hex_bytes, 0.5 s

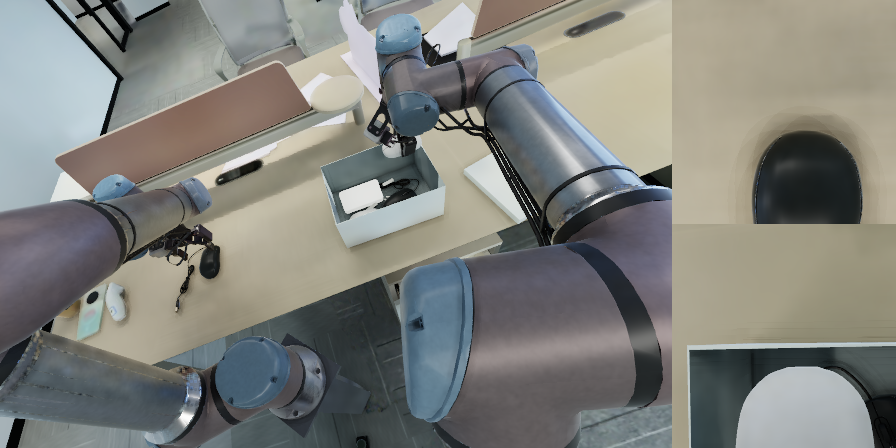R 25 578 594, -4 98 19, 19 19 -96, 58. L -603 686 415, 0 100 0, -97 0 -23, 82. Camera 1012, -21 82 53, 97 25 0

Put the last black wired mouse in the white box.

8107FF8097E47FB801CA980080080080080080010D
